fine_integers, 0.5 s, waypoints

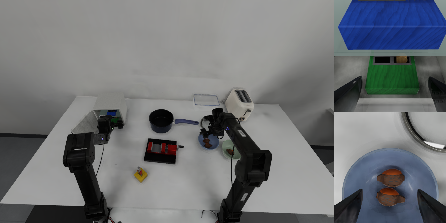R 405 -268 91, 24 6 -97, 23 -97 0, 62. L 525 381 40, 87 10 -48, 11 -99 0, 75. Camera -80 8 824, 68 -1 -73, 3 -100 3
40519,-26792,9070,-30683,-3592,-3777,6193,52466,38094,4044,-26486,-1473,-15759,7543

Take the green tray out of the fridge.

40519,-26792,9070,-30690,-3489,-3866,6090,53945,38459,3262,-26452,-1603,-15754,7579
